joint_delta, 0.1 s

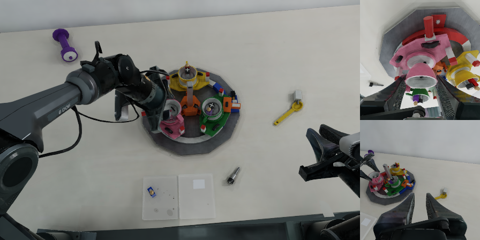R joints 18 17 -17 -5 31 6, 183 -256 225, 87 24 -42, 26 -97 -1, 22. L joints -23 111 -70 -32 42 -97, 326 38 97, 11 -41 -90, 99 0 11, 55. Camera 2 0 695, 43 2 -90, -4 -100 -4

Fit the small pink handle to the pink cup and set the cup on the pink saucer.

R500500500500500500499 L502507499505502496460
